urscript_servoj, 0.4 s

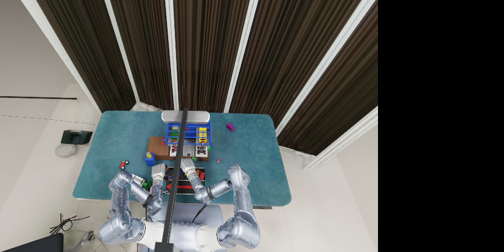R joints 74 -102 17 -101 -13 75 -39, 365 54 95, -20 71 -68, 96 29 1, 55, tips -25 89 117, -39 134 135, -34 77 77, -48 82 64, -65 80 58. L joints -62 -105 -13 -112 8 106 36, 358 120 59, 12 -49 -87, 97 26 -1, 54, tips -4 91 125, 11 134 149, 13 82 72, 32 78 72, 49 80 66. Camera -93 -35 1273, 56 3 -82, 5 -100 0
servoj([1.2997, -1.7829, 0.3038, -1.7715, -0.2329, 1.3094, -0.6826]) # right
rq_move(122) # right
set_thumb([-0.025, 0.089, 0.117]) # right
set_index([-0.039, 0.134, 0.135]) # right
set_middle([-0.034, 0.077, 0.077]) # right
set_ring([-0.048, 0.082, 0.064]) # right
set_little([-0.065, 0.080, 0.058]) # right
servoj([-1.0745, -1.8379, -0.2217, -1.9558, 0.1309, 1.8538, 0.6200]) # left
rq_move(123) # left
set_thumb([-0.004, 0.091, 0.125]) # left
set_index([0.011, 0.134, 0.149]) # left
set_middle([0.013, 0.082, 0.072]) # left
set_ring([0.032, 0.078, 0.072]) # left
set_little([0.049, 0.080, 0.066]) # left

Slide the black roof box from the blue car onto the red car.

servoj([1.2990, -1.8125, 0.3038, -1.6903, -0.2442, 1.2566, -0.6605]) # right
rq_move(123) # right
set_thumb([-0.025, 0.090, 0.117]) # right
set_index([-0.039, 0.133, 0.135]) # right
servoj([-1.0743, -1.8379, -0.2219, -1.9549, 0.1305, 1.8543, 0.6201]) # left
rq_move(106) # left
set_thumb([-0.004, 0.092, 0.125]) # left
set_index([0.011, 0.133, 0.148]) # left
